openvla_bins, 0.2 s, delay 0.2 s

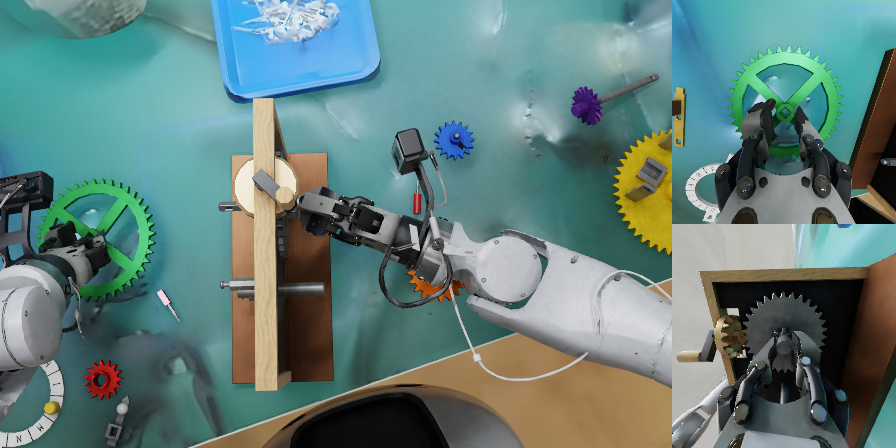R -34 -25 839, -93 -35 7, 1 17 98, 20. L -321 22 897, 2 -34 94, 98 -18 -8, 24. Camera 946, 0 -18 -98

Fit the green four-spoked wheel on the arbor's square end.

128 128 128 128 128 128 34 139 125 123 130 157 125 0
